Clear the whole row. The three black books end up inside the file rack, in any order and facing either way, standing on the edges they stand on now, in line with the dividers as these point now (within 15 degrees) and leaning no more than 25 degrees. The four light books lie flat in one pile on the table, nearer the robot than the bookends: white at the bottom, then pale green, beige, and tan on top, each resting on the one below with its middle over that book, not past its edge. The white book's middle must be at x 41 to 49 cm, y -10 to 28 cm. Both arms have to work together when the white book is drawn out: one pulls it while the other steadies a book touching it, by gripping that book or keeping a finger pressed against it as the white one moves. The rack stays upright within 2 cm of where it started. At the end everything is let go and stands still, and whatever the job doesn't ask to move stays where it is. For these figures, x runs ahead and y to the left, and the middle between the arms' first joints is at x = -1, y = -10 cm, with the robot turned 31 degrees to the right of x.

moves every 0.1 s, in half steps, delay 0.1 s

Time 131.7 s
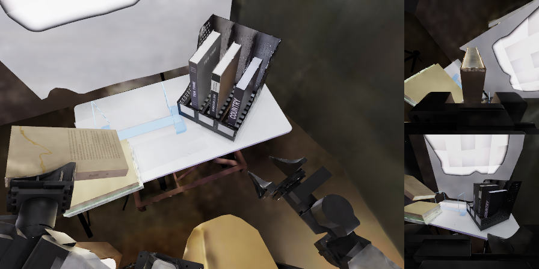C563 R540642304443508582582500557074 L424621295470535588536418545027

L478576500511492422490
L481584499510490420490
L484594497511490418490
L493600501509492432490
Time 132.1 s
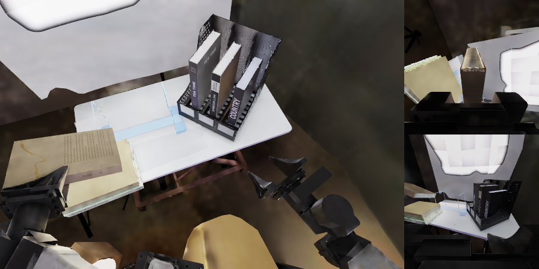C563 R540642304443508582582500557074 L417628295474539588507409542027

L500606504507496447490
L514594504504500460490
L519582501501502466490
L522562500501504472490
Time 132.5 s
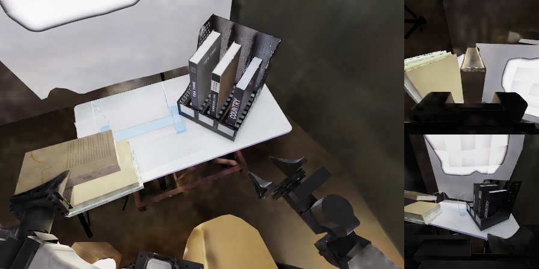C563 R540642304443508582582500557074 L415638296476540589495408540027

L520550500502504475490
L522544500502504475490
L522544499500504474490
L520544498500504474490
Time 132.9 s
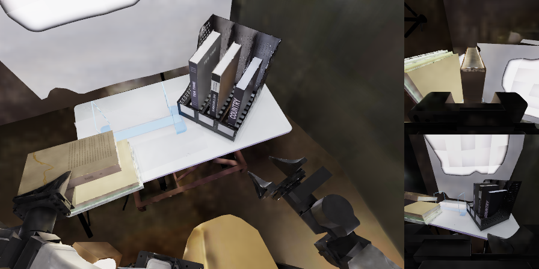C563 R540642304443508582582500557074 L415638296476539589495408539027

L520544498499504476490
L519538497500502478490
L512522498499500487490
L504506500500500494490
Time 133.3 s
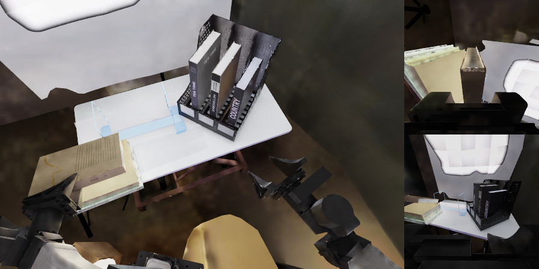C563 R540642304443508582582500557074 L417644296482542589486409540027

hold
hold
hold
hold
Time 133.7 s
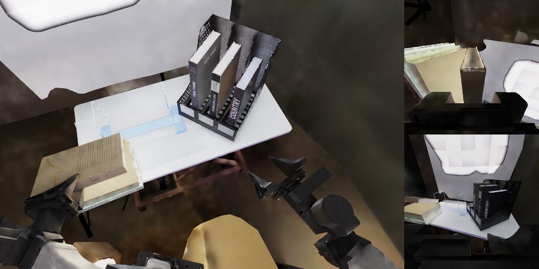C563 R540642304443508582582500557074 L418644296482541589486409539027

L498506499500500500540
L500512500500500500540
L500518500500500500540
L498526499499498502523
